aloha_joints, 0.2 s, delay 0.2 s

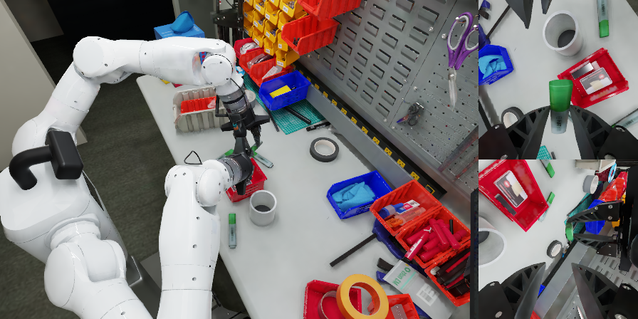R joints 43 -16 -19 -131 2 15 54, 471 -126 244, 75 32 -58, 36 54 76, 31. L joints -37 -80 30 -61 -47 0 -70, 530 -50 200, 21 -29 -93, -74 58 -35, 23. Camera 156 -545 902, 34 53 -78, 83 -56 -1
[-0.654, -1.401, 0.526, -1.070, -0.828, 0.007, -1.229, 0.30, 0.755, -0.281, -0.334, -2.281, 0.027, 0.270, 0.937, 0.40]

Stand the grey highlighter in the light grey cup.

[-0.625, -1.383, 0.498, -1.033, -0.925, 0.105, -1.247, 0.00, 0.773, -0.308, -0.338, -2.290, -0.089, 0.129, 0.940, 0.41]
